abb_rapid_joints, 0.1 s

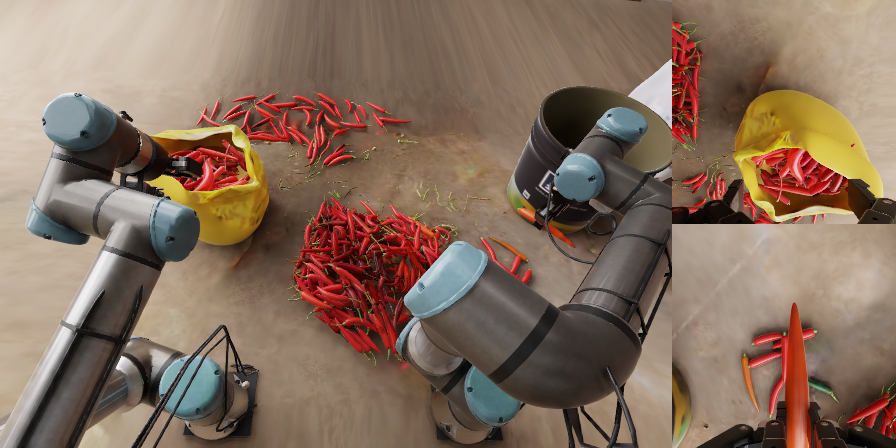R joints 46 -102 108 -96 -90 -79, 382 -486 275, 0 0 -100, -58 81 0, 18. L joints 73 -127 112 -103 -82 -15, 371 367 422, 48 0 -88, 0 100 0, 87. Camera -157 36 1031, 56 -2 -83, 1 -100 3
T_ROB_R: MoveAbsJ [45.7,-101.7,108.1,-96.4,-90.0,-79.3], vmax, fine, tool0;
T_ROB_R: g_MoveTo 18.4;
T_ROB_L: MoveAbsJ [72.9,-126.8,111.8,-102.5,-81.7,-15.3], vmax, fine, tool0;
T_ROB_L: g_MoveTo 87.2;

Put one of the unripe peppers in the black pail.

T_ROB_R: MoveAbsJ [46.4,-94.1,86.5,-82.3,-90.0,-78.8], vmax, fine, tool0;
T_ROB_R: g_MoveTo 18.2;
